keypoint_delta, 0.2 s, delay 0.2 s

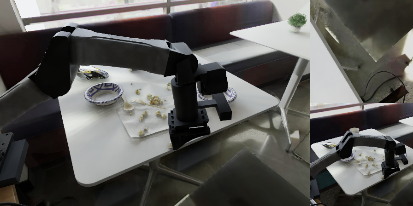R 49 418 400, 17 99 0, -3 0 -100, 40. Camera 443, -1 58 82, 100 2 0

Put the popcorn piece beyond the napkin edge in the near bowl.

R498511500490502497490502505
